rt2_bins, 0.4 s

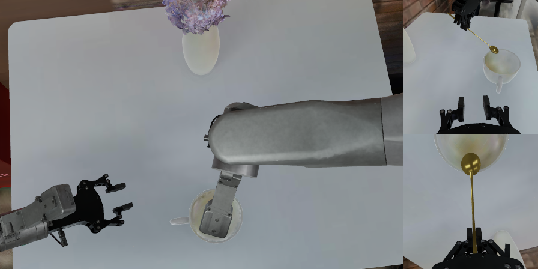R 355 -54 144, 18 -5 -98, 32 95 1, 5. L 289 154 129, 24 -87 -44, -96 -27 0, 30. Camera 165 22 1010, 24 -3 -97, -11 -99 0

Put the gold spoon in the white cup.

0 117 138 122 121 108 141 255 128 128 128 128 128 128 148
